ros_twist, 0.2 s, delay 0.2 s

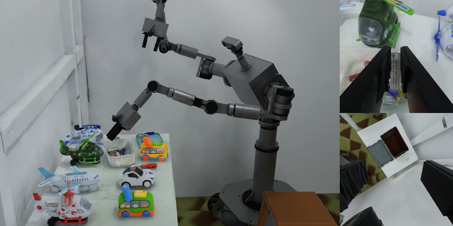R 416 -404 373, 31 3 -95, 65 -73 19, 72. L 790 209 96, 68 -2 -73, -2 -100 0, 13. Camera 1057 1743 766, -32 -88 -34, -94 34 0

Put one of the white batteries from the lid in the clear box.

right_twist: {linear: {x: 0.000, y: 0.000, z: 0.000}, angular: {x: 0.00, y: 0.00, z: 0.00}}
right_gripper: {position: 0.072}
left_twist: {linear: {x: -0.003, y: -0.007, z: -0.057}, angular: {x: 0.00, y: 0.00, z: 0.00}}
left_gripper: {position: 0.009}
